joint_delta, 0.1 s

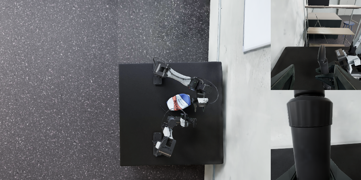R joints 68 97 22 78 68 -1, 261 -78 178, 100 0 2, 0 -100 -4, 27. L joints -24 81 66 -7 64 20, 277 23 332, 1 -99 -16, -100 -1 0, 59. Camera -175 213 2014, -1 -3 -100, 100 0 -1

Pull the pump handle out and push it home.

R498502493500497478473 L496500501499518494499
